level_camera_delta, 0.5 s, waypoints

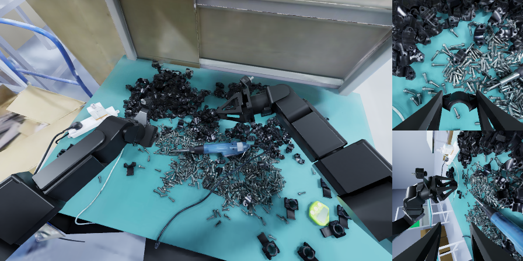R 85 451 319, -92 39 -4, 38 92 14, 38. L -154 536 290, 26 88 40, 91 -8 -41, 43. Base. Camera 629, 0 87 49, 100 0 0

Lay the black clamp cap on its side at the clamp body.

R504498503501501499501 L448507491490463509489 B500500500
